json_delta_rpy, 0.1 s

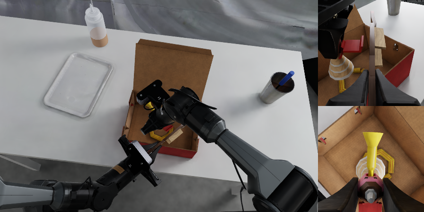R 275 19 167, 22 20 -95, 75 -66 3, 28. L 183 16 156, 73 -56 -40, -65 -74 -16, 7. Camera -2 14 851, 42 2 -91, 14 -99 5

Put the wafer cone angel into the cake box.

{"right": {"position": {"x": 0.2, "y": 0.3, "z": 0.4}, "grip": 0.00}, "left": {"position": {"x": 4.0, "y": 5.0, "z": 0.8}, "rotation": {"roll": 0.0, "pitch": -0.1, "yaw": -0.2}, "grip": 0.00}}
